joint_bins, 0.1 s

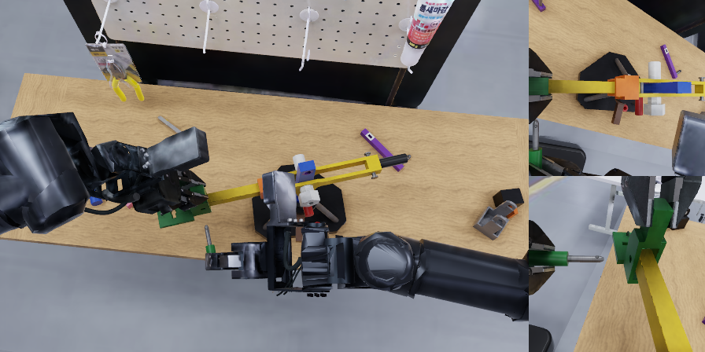R joints -71 -41 90 -120 -143 16 -38, 311 91 297, 5 72 -69, 24 -68 -69, 15. L joints -70 60 -60 -127 65 71 -23, 409 136 349, 19 -48 -85, -95 -33 -2, 16. Camera 136 -7 1164, 36 4 -93, 11 -99 0

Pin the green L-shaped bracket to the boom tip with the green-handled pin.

128 129 128 129 128 128 128 0 128 128 128 128 128 128 128 0
